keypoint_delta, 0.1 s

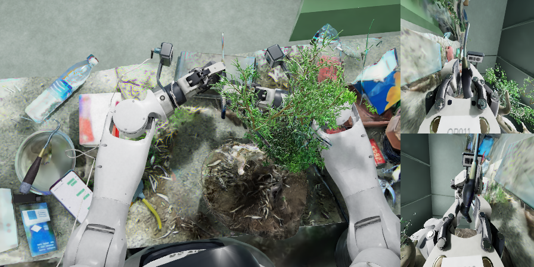R 60 1102 377, -97 1 23, 5 99 16, 31. L 48 1104 433, 85 1 53, 4 -100 -4, 20. Camera 1257, 0 97 24, 100 0 0

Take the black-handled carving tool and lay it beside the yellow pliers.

R500501500499479497501521503 L500499500499521501501481499
